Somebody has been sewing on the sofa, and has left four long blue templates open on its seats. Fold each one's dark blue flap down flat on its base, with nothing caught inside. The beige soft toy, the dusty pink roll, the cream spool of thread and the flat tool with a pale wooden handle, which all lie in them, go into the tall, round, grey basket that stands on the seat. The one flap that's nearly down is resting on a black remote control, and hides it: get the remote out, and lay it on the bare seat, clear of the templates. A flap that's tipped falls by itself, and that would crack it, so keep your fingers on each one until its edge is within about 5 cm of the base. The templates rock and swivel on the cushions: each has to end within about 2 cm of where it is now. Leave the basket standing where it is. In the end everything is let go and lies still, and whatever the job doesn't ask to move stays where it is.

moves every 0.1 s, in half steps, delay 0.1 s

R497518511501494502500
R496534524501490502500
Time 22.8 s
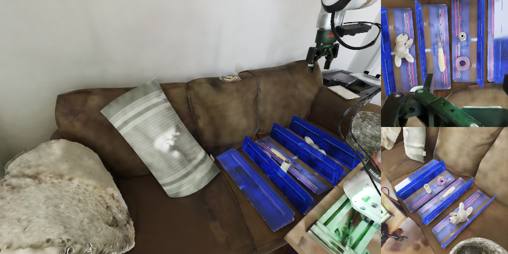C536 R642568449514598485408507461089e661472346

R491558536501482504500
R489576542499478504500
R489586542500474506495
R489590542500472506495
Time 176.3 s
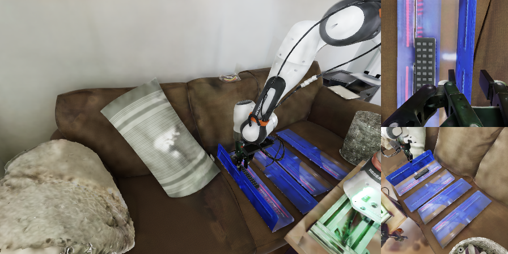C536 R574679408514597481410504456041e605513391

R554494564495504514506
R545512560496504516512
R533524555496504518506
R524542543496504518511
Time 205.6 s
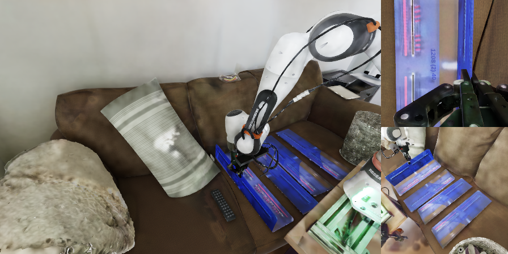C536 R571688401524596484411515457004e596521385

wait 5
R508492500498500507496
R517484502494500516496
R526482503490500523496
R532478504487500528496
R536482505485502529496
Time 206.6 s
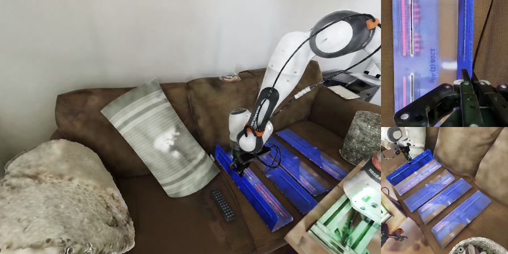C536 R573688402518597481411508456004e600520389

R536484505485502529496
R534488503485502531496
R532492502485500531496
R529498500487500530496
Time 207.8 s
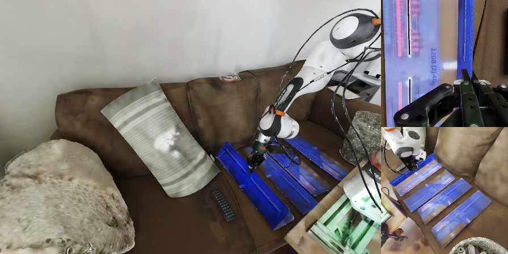C536 R586689409476589461418460460004e646528421

R501510498489498520496
R503506495490498517496
R503502495490498517496
R503500495491498513496
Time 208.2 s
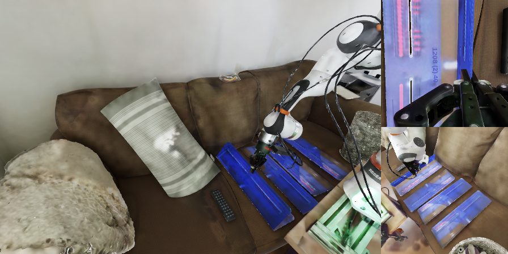C536 R589690410467585458422451462004e657534424

R498500492492498508496
R495500491495498505496
R493500489
R491500488
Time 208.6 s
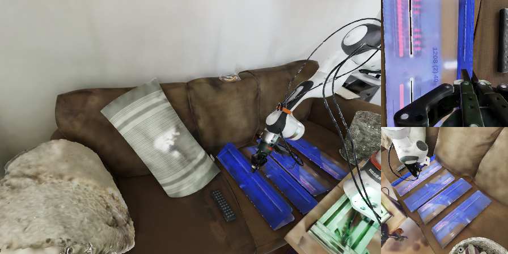C536 R590690411463582456424447463004e663536424

R491500490
R491500490
R494500491
R497500495
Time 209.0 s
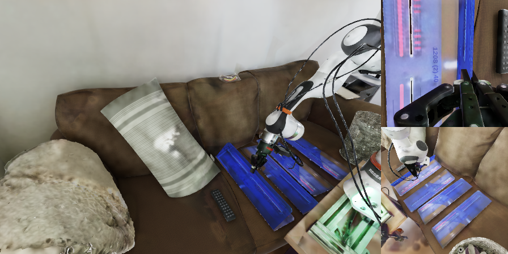C536 R589690410463582456425446463004e663537424

hold
hold
hold
hold
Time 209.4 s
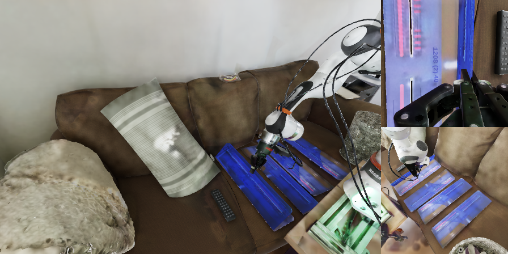C536 R589690410463581455425445462004e663537424

hold
R501500498499500498514
R501500498499500498512
R502500499499500498512
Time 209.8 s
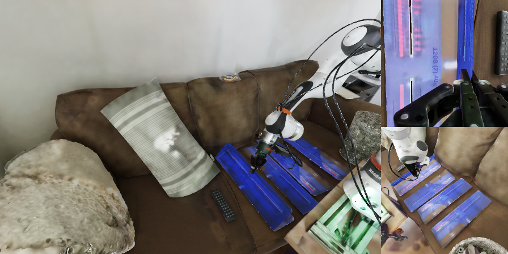C536 R589690410463581455425445462009e663537424

hold
hold
hold
hold
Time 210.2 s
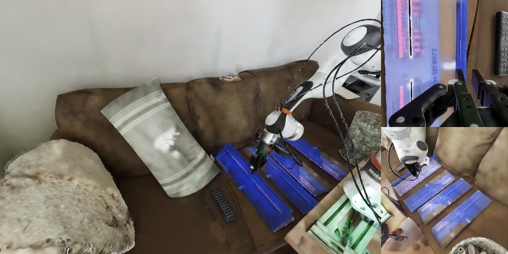C536 R589690409463581455425445463016e663537424

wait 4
R510516506
R518532512
R527546516500500500508
R529558517501500502508
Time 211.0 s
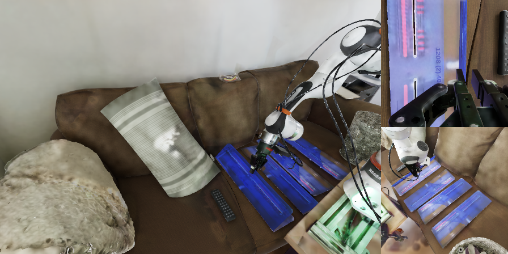C536 R590692411464582455424447462017e663538424

R529564515499500504513
R526568514499498504506
R522570511500498506511
R519566509500498506506
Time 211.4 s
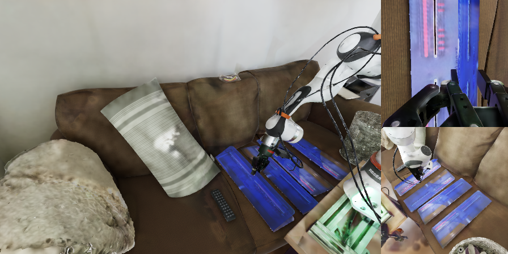C536 R596699414466583455423448463031e664543425

R512556505500500506505
R516540504500500506504
R518524504500500506500
R520514505500498506500
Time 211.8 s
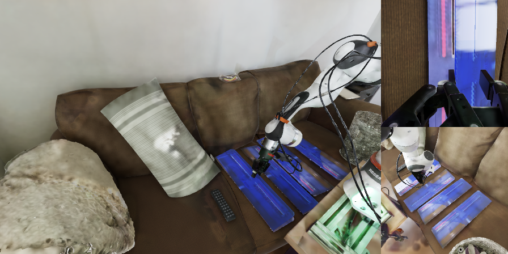C536 R599706415466583455423448463039e664549426

R519508503500498506500
R519506503500498506500
R519504501500500506500
R518504499500500506500
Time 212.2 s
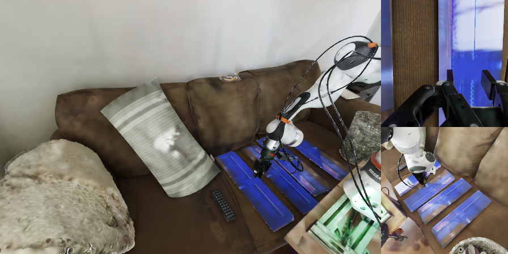C536 R601707417466583455423448463041e666549426

R518502499500498506500
R514502498500498506500
R509502495500498506500
R505502495500498506500
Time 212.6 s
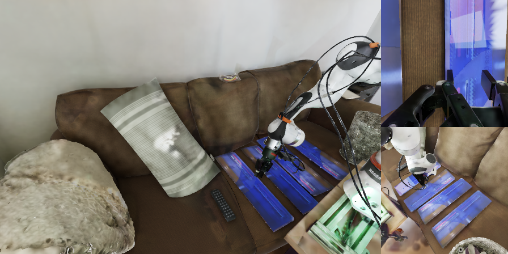C536 R604707418465583455423448463041e668549425

R502502493500498506500
R502502493
R502502493
R500502494
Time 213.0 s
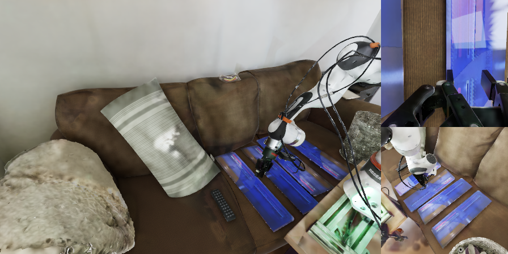C536 R604707418465582455424447462041e669549425

R498502494
R495502495
R493500498
R492498500
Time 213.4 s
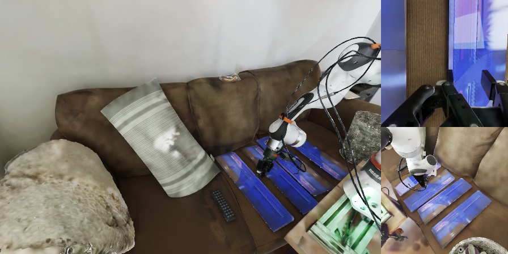C536 R605708417464582455425446462041e670550425

R494498502
hold
hold
hold
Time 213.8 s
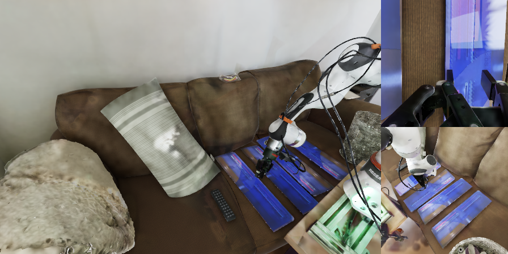C536 R604707417463581455425445462041e671550425

hold
R509478502
R515454500
R522412506501500496506
R529372509504498493506
R530342513508496485519
R531324508510496477514
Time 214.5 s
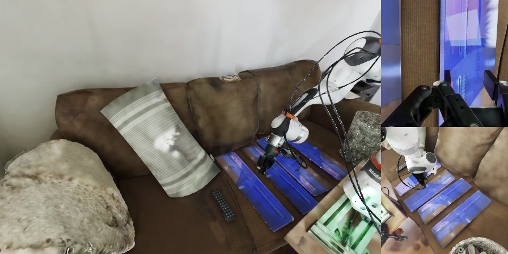C536 R605699419462582457426445461048e672543424

R529362499506496478526
R527366493508496475516
R526370495511496472514
R519376503511496472515
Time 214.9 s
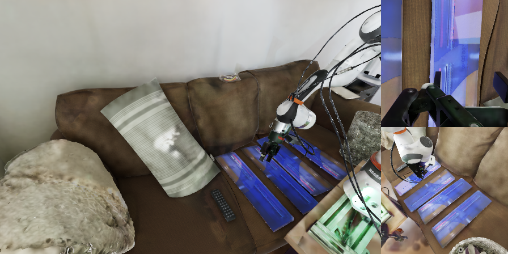C536 R606680422469586460423453457072e669522419

R517378510511496472509
R514396515510498477513
R512414515509498479500
R512444507507500486500
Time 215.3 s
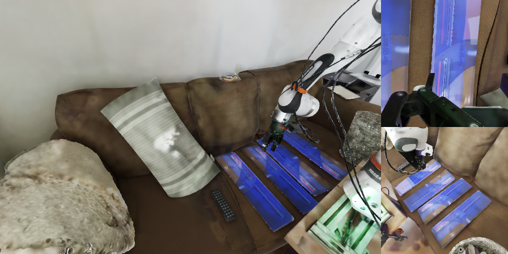C536 R607666425479591465420463453087e663507411

R511464501503502489500
R509480495500504494500
R507486494498504494500
R505488495
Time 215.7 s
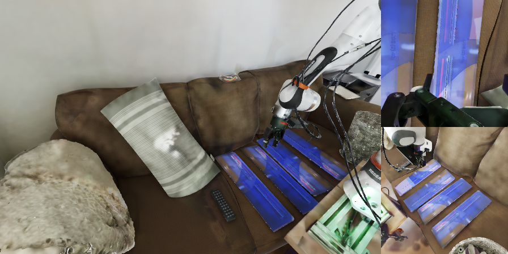C536 R608662426482592466419467451089e660501407

R505488497
R505488497
R504490499
R504494499
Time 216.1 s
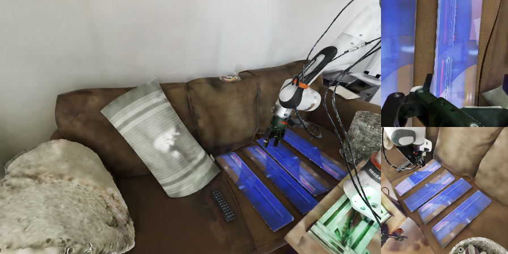C536 R608661426482592466418467453089e660501406

R502496499
hold
hold
hold
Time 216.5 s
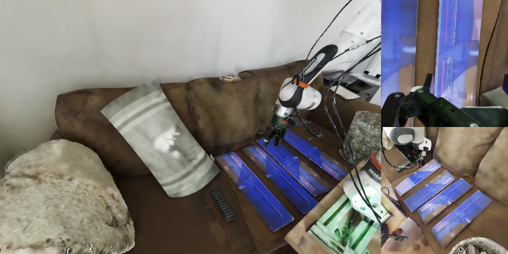C536 R608660425484593466418469453089e659499405

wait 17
R499500504
hold
hold
hold
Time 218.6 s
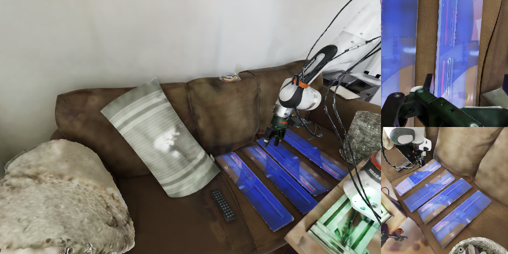C536 R608660425484593466418468453089e659499405

hold
hold
hold
hold
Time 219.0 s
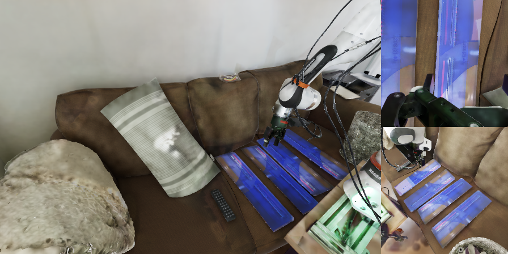C536 R608660426484593466418468453089e659500405

done
